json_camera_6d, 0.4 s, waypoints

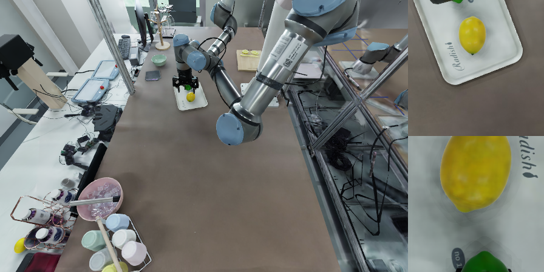R -125 -383 1372, 1 58 82, -99 12 -7, 49. L -105 -265 1051, 0 58 82, 99 9 -7, 88. Camera 922, -1 -58 -81
{"right": {"position": [-0.125, -0.383, 1.372], "rotation": [0.138, 0.808, -0.573, -0.990, 0.119, -0.072], "gripper": 0.049}, "left": {"position": [-0.105, -0.265, 1.051], "rotation": [0.114, -0.811, 0.574, 0.994, 0.090, -0.069], "gripper": 0.088}}

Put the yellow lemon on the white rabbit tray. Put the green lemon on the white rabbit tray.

{"right": {"position": [-0.125, -0.380, 1.377], "rotation": [0.138, 0.808, -0.573, -0.990, 0.119, -0.072], "gripper": 0.088}, "left": {"position": [-0.105, -0.265, 1.051], "rotation": [0.114, -0.812, 0.573, 0.993, 0.092, -0.069], "gripper": 0.088}}
